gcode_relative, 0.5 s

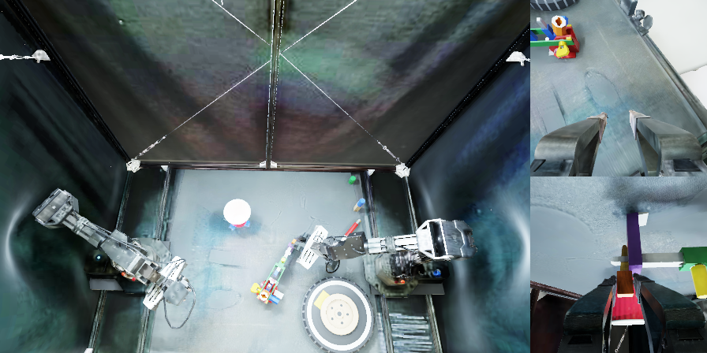R 77 -102 92, 30 46 -84, -85 52 -2, 16. L -120 252 223, -27 -47 -84, -86 52 -1, 22. Camera -213 27 1238, 44 -1 -90, 1 -100 2

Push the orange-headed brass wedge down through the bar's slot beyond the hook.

T1 G91 G1 X-0.2 Y-1.2 Z-2.0 A0.2 B0.0 C0.0 S31.9
T2 G91 G1 X0.0 Y0.0 Z0.0 A0.0 B0.0 C0.0 S22.7
